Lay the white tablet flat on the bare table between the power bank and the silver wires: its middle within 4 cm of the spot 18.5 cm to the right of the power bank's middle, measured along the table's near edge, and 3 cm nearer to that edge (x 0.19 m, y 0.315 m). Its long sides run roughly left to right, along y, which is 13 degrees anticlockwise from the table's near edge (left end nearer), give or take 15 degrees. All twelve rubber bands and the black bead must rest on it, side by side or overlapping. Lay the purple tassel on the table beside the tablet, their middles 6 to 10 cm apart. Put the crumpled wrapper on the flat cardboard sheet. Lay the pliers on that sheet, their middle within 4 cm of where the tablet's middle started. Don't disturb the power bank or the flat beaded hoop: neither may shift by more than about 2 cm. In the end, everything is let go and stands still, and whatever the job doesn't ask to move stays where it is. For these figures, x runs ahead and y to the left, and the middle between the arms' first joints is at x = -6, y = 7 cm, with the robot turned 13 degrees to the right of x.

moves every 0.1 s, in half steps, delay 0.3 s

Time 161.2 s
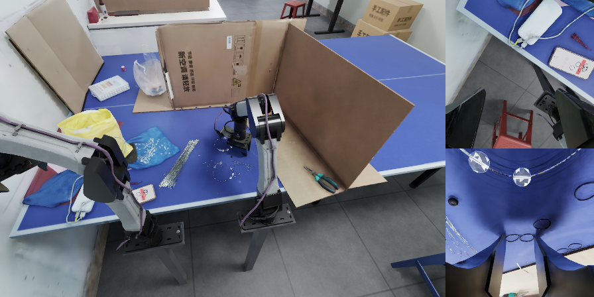C548 R527697423502600500542499591034 L367618333461583539571500571087

R494492499501498504500
R493476505507498506500
R492458508512498509500
R490430516522498511500
R486402524532498513500
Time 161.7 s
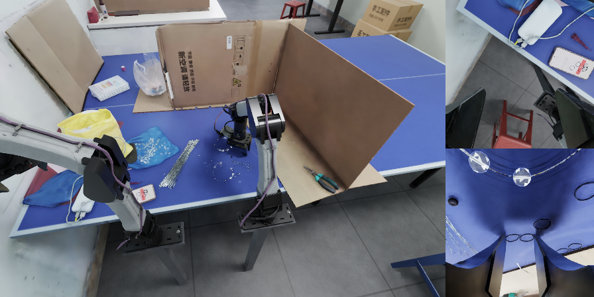C548 R527697423502600500542499591034 L367618333461583539571500571087

R486404525532498512500
R488418526528498511500
R490444518519498508500
R493458515515498507500
R491458514515498507500
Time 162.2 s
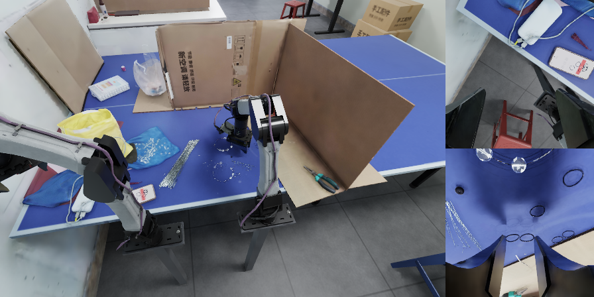C548 R526691424500600507542494591034 L367618333461583539571500571087

R491458514515498506500
R493460513513498505500
R495466511511498505500
R498480510507498504500
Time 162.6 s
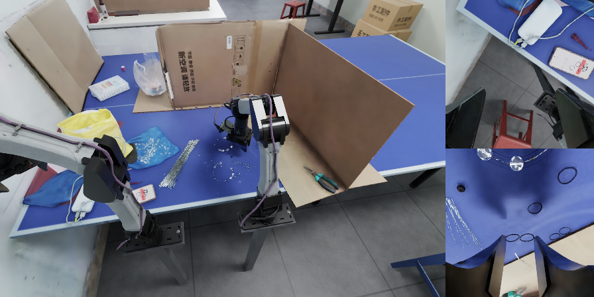C548 R526690424499600509542493591034 L367618333461583539571500571087

R497492505
R499498504
R499498504
R499498504
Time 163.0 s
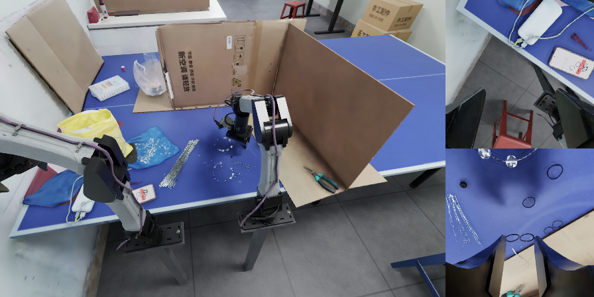C548 R525685425497599514542489590034 L367618333461583539571500571087

R499498504
R499498504
R499498504
R499498504
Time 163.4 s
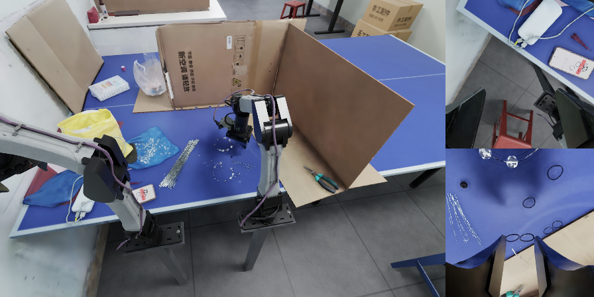C548 R525685425496599513541489590034 L367618333461583539571500571087

R499498504
R499498504
R499498504
R478494499504498501500
R456488496505496503500
R430484490509496506500
R415480487511494507500
R410482481510496509500
R412488480508498508500
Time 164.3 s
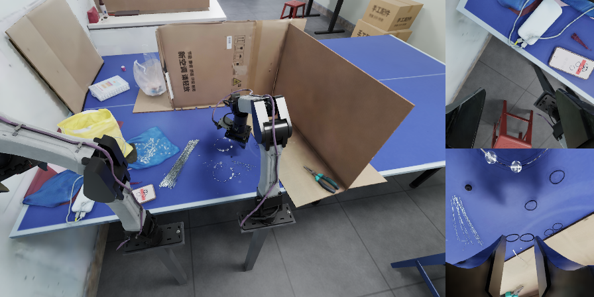C548 R522685425496599514539489591034 L367618333461583539571500571087

R413494478508500510500
R413496478508502510500
R413496478506502510500
R413498476506502512500
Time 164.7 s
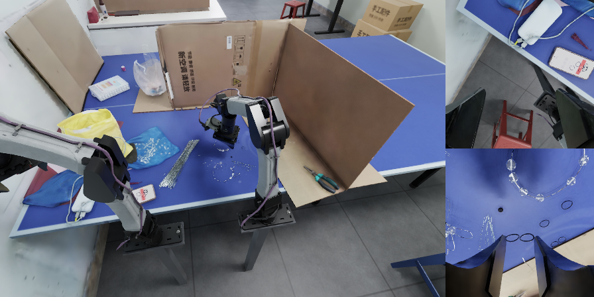C548 R508682421492598517533487594034 L367618333461583539571500571087

R411498477506500512500
R408498479506500512500
R406498479506500512500
R406502479504500511500
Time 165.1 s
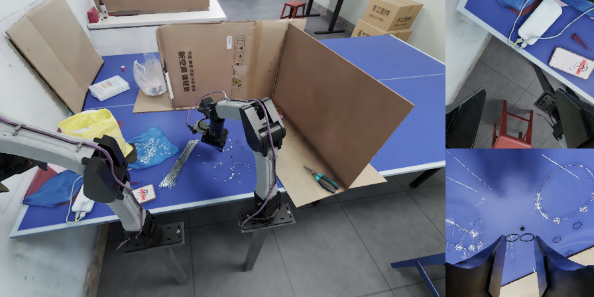C548 R495682416488598518529486595034 L367618333461583539571500571087

R407508475502500511500
R408514473500502510500
R409522469498500508500
R409524467496500507500
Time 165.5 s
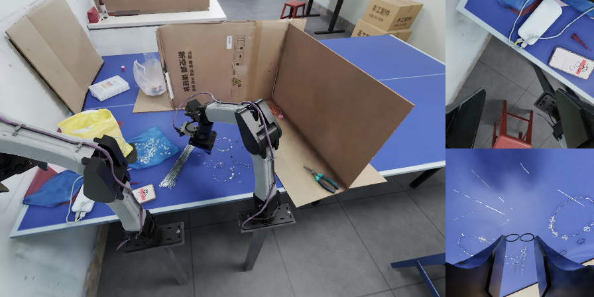C548 R481679411482596520525485596034 L367618333461583539571500571087

R409524467496500507500
R410522465496500507500
R410524463496500507500
R410524461496500507500
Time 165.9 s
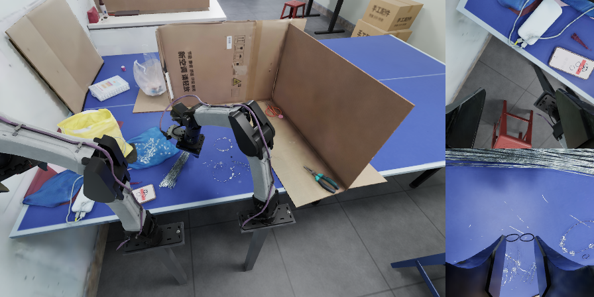C548 R468678404477595519522486597034 L367618333461583539571500571087

R411526459496500507500
R411524457496500507500
R412526455494498507500
R412526455494498507500
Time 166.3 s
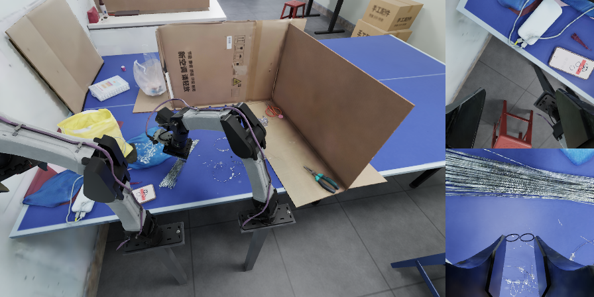C548 R455678398473595518518487597034 L367618333461583539571500571087

R415528452494498507500
R417528448493498505500
R418528446493498505500
R418530444493498505500
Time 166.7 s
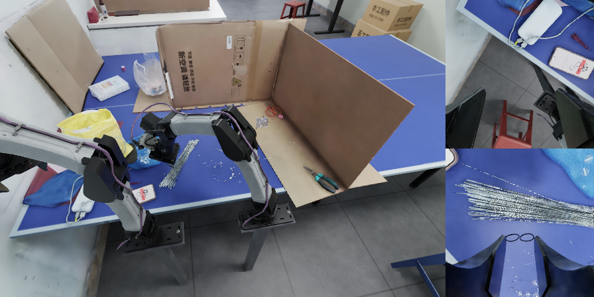C548 R443678390468593516514488598034 L367618333461583539571500571087

R428532440491498502500
R430536439490498500500
R432538437490498500500
R433540435490498498500
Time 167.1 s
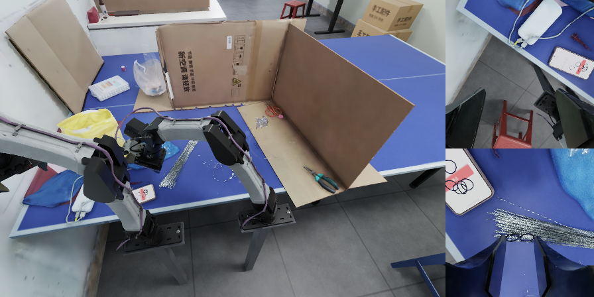C548 R430677382462592513510490599034 L367618333461583539571500571087

R438544432489498495500
R438546430489496495500
R442554429489496493500
R447560428490496491500
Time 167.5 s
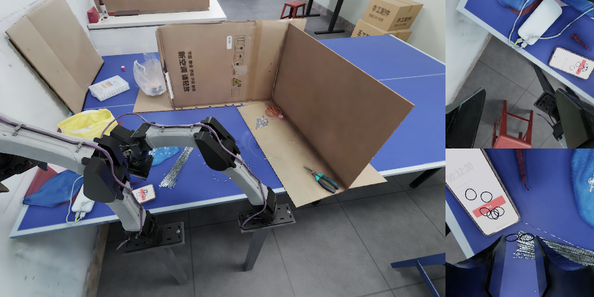C548 R418677373458590509506492600034 L367618333461583539571500571087

R459568439490498490500
R473574449491500486500
R493576470491502484500
R504576484493504484500
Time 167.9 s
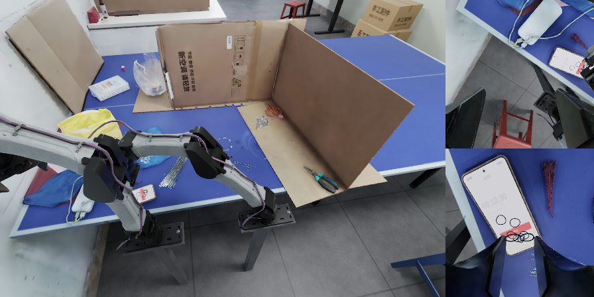C548 R407678363456590505501495600034 L367618333461583539571500571087

R510570492493504484500
R508566492495504487500
R508562494495504487500
R506558493496504489500
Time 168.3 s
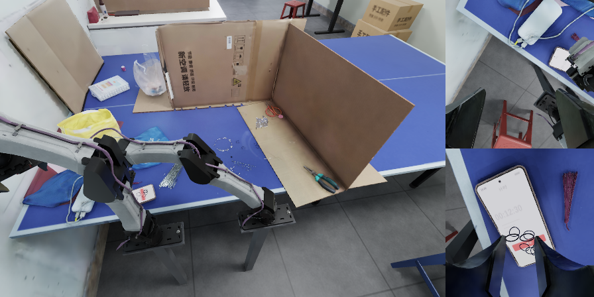C548 R404683359459591502500498600034 L367618333461583539571500571087

R505552495496504489514
R503548495496504491510
R503548495496504491506
R503548495496504491500
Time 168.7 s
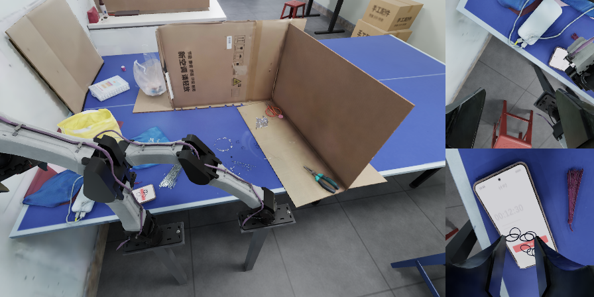C548 R405685358461592502500498600036 L367618333461583539571500571087

R503542495497504493500
R501524496
R498506498
R494484499501500504500
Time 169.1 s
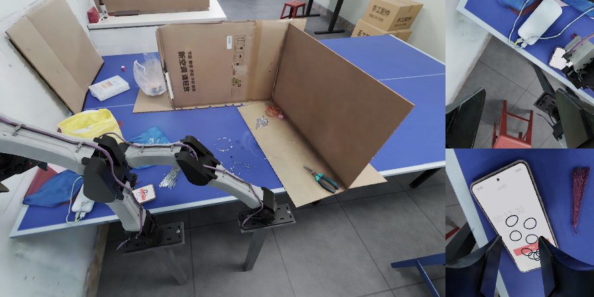C548 R406689358463593501501499600045 L367618333461583539571500571087

R492468498502500509500
R490440500503500513540
R485412501504500519540
R485412501504498519526
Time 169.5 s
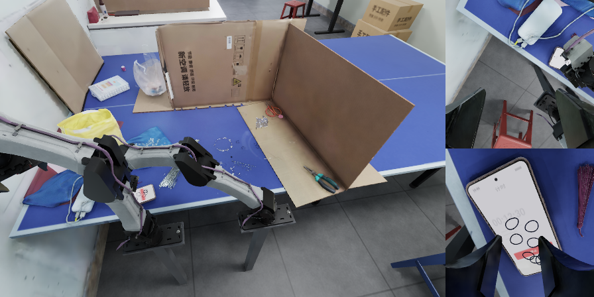C548 R406691358465594501502500600045 L367618333461583539571500571087

R485414501504498519500
R487420501504498517500
R488428499503498515500
R490434500503498515500
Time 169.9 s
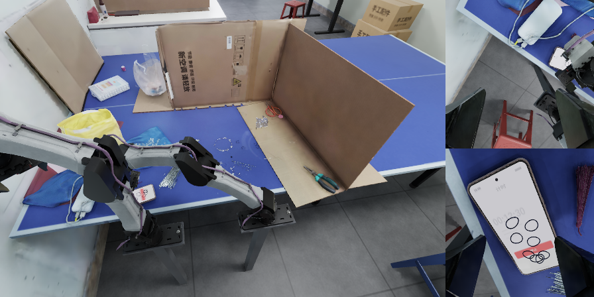C548 R406690358464593501502500600085 L367618333461583539571500571087

R490434500503498515500
R492440500503498513500
R494456499502498509500
R496482499
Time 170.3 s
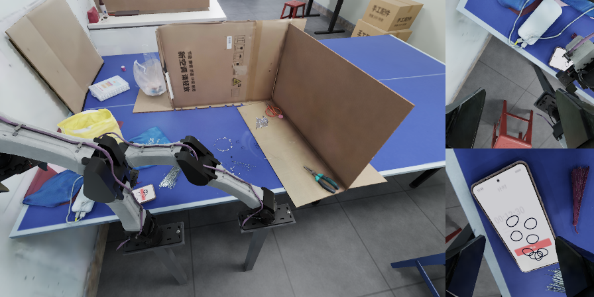C548 R405687358462592501502500600086 L367618333461583539571500571087

R500504498
R504512499
R504512499
R504512499
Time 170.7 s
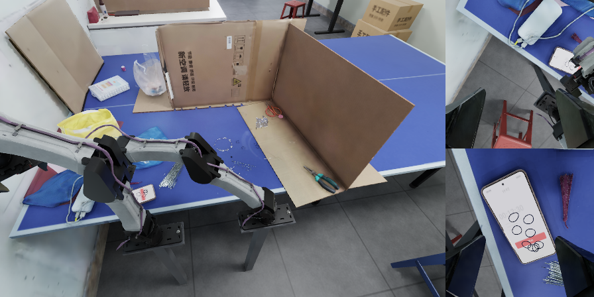C548 R403679358456590502502499600086 L367618333461583539571500571087

R504512501
R504512501
R502512500
R502510500
R502510500
R502510500
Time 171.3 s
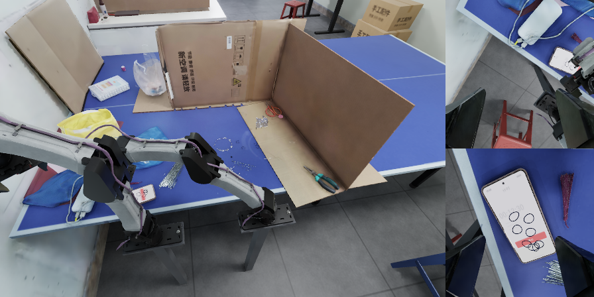C548 R404679358456590502502499600086 L367618333461583539571500571087

R504510509498504498500
R513512534497516497500
R531512573493532496500
R553514617487552493500
R577510663483574492500
R597494693482592496500
R625486699480606497500
R650478695478616499500
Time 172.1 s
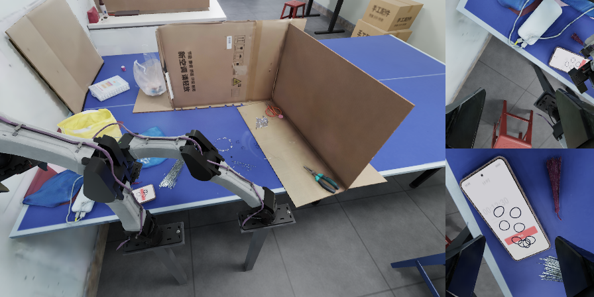C548 R408683367461592504514502599086 L367618333461583539571500571087

R670472689479624501500
R689474679479632501500
R707480660477636501500
R721484639477638501500
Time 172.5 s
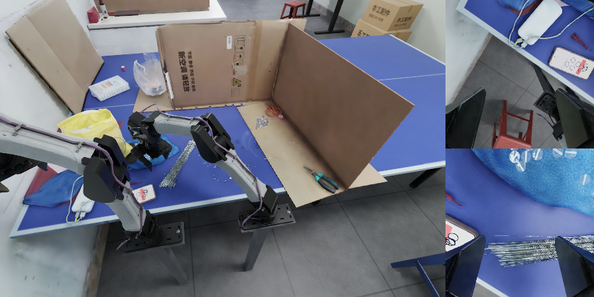C548 R429686400471595512563510577086 L367618333461583539571500571087

R727486612479638501500
R727486585482636500500
R718486560484630500500
R706486541486622499500
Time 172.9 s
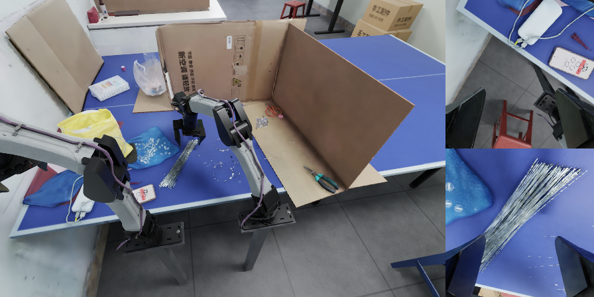C548 R462685429481597517597516517086 L367618333461583539571500571087

R690488521486612499500
R667490506486600497500
R641490493489586495500
R608490486491568494500
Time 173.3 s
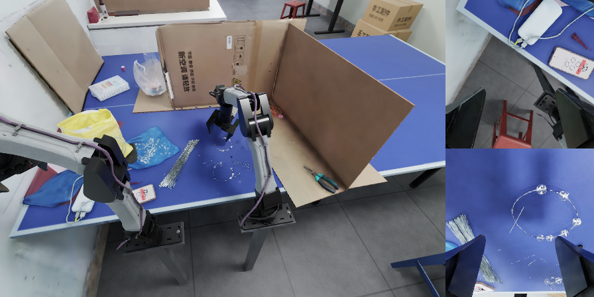C548 R498686441490598515587516453086 L367618333461583539571500571087

R573490484493548494500
R540488485497530495500
R526488485497518493500
R520488484497512493500
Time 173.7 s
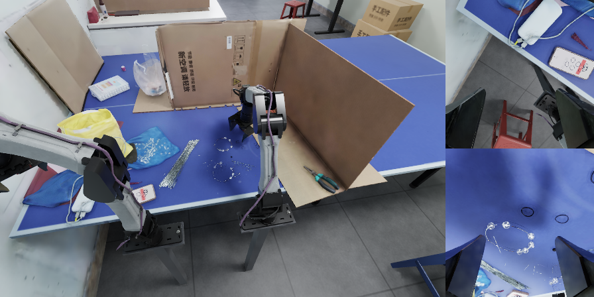C548 R519686443495599512561513421086 L367618333461583539571500571087

R520486486499510494500
R520486486499510494500
R520486486499508494500
R517488489499506494500
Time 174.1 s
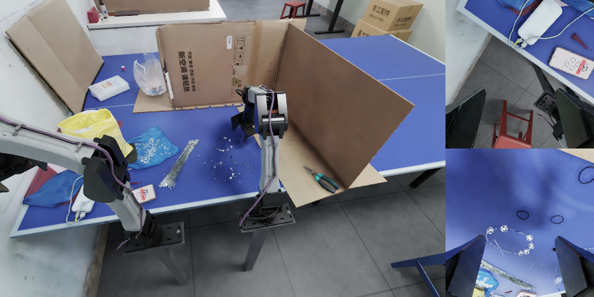C548 R520686443495599511555512418086 L367618333461583539571500571087

R514494493499506494500
R512502494497504495500
R508504494
R505504497
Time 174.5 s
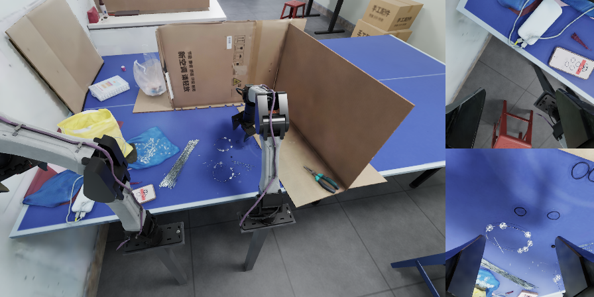C548 R521684442497599512554512417086 L367618333461583539571500571087

hold
hold
hold
hold
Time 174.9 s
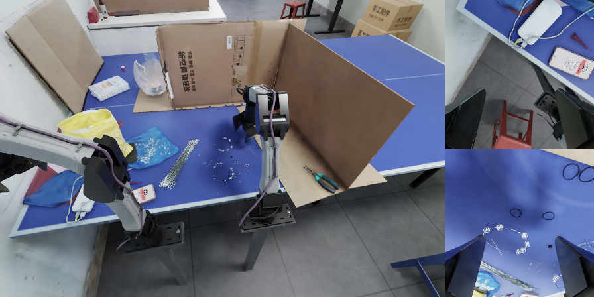C548 R523684441499599511553510415086 L367618333461583539571500571087

R501530494492500500500
R503558486484502500500
R504572484480502499500
R502582482478502499500
R500578482478502499500
R499564485482500500500
R498550489488500499500
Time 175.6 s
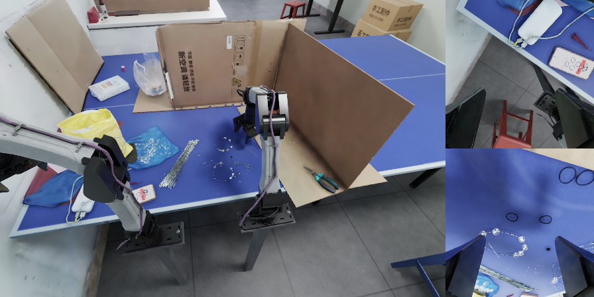C548 R523688440499600507552506415086 L367618333461583539571500571087

R500544492490500500500
R499538494492500500500
R499536496492500500500
R499536496492500500495
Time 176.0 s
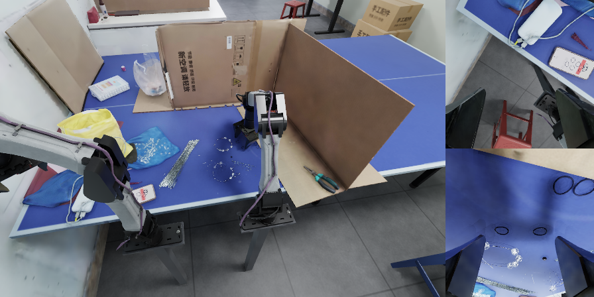C548 R524694438500600501552501414086 L367618333461583539571500571087

R499534496492500500495
R498532498492500500494
R498532498494500501494
R498526500494500501494
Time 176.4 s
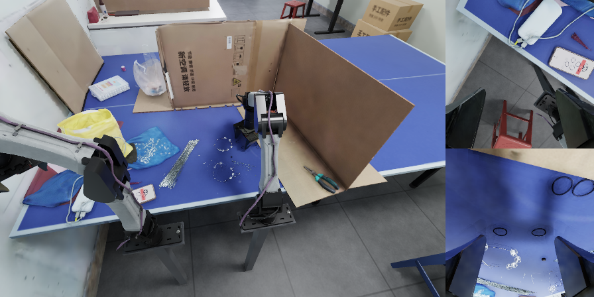C548 R524694438500600500552500414083 L367618333461583539571500571087

R497512503500500502494
R500510502498500500494
R500510502498500500494
R500510502498500500494
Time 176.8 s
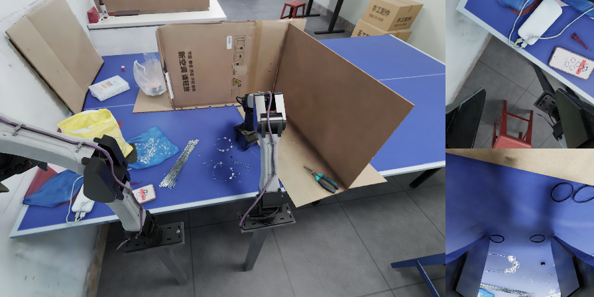C548 R524697437500600498552498414075 L367618333461583539571500571087

R500510500498500500494
R500510498498500500494
R501510496498500500494
R503508497497500497494
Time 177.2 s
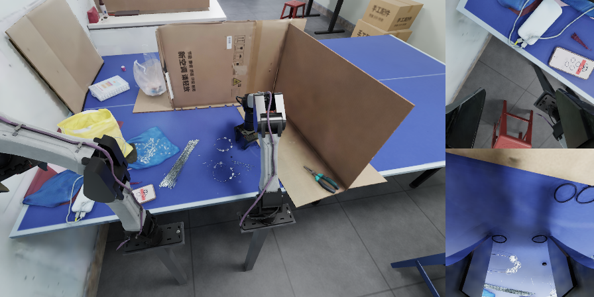C548 R523697438499600498552499414067 L367618333461583539571500571087

R503508495497500497494
R503508495497500497494
R503508495498500498494
R501508494497500497494
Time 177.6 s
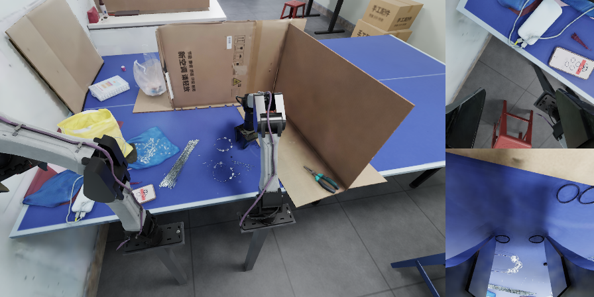C548 R523697438499600498552499414059 L367618333461583539571500571087

R502508492496500499494
R502508492496500499494
R502508492498500500494
R502508492498500500494
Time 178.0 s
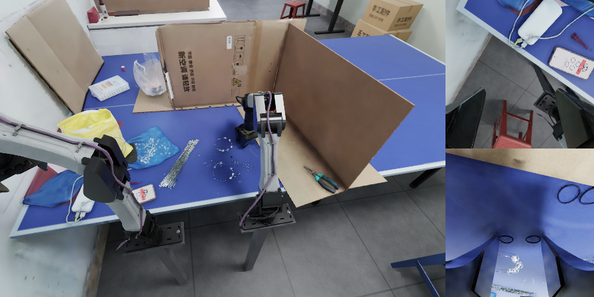C548 R523697439499600498552499414051 L367618333461583539571500571087

R502508492496500499494
R502508492498500500494
R502508492498500500494
R502508492498500500494
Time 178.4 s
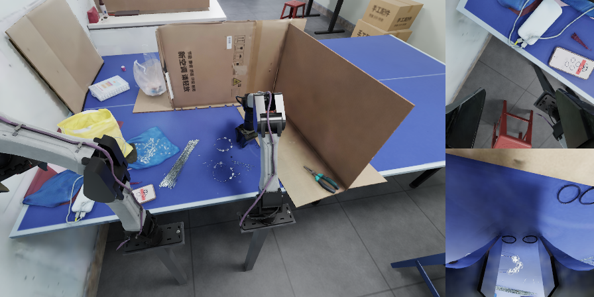C548 R523697439499600498551499414043 L367618333461583539571500571087

R502508492498498500494
R502508492498498500494
R502508492498498500494
R502508492498500500495
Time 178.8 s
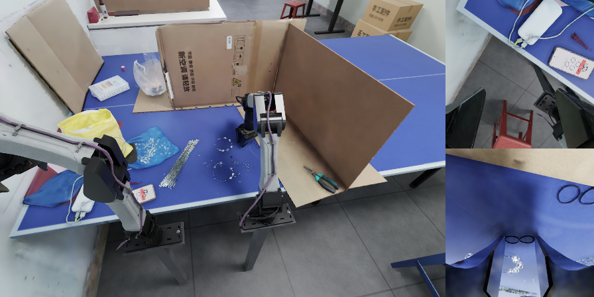C548 R523697439499600498551499414036 L367618333461583539571500571087

R502508492498500500495
R501500496500500498507
R500490498502498498500
R502474502508498500500
R500458508512500501500
